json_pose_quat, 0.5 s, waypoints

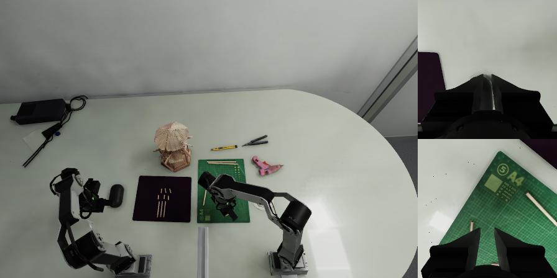R 202 -59 49, 2 0 -100, 84 55 2, 20. L 192 428 95, -1 0 -100, 2 100 0, 12. Camera -106 -19 1015, 56 0 -83, -2 -100 -2
{"right": {"position": [0.202, -0.059, 0.049], "rotation": [0.009, 0.476, 0.879, 0.006], "gripper": 0.020}, "left": {"position": [0.192, 0.428, 0.095], "rotation": [0.003, -0.010, -1.000, -0.001], "gripper": 0.012}}

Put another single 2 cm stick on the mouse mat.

{"right": {"position": [0.198, -0.080, 0.034], "rotation": [0.000, 0.537, 0.844, -0.005]}}
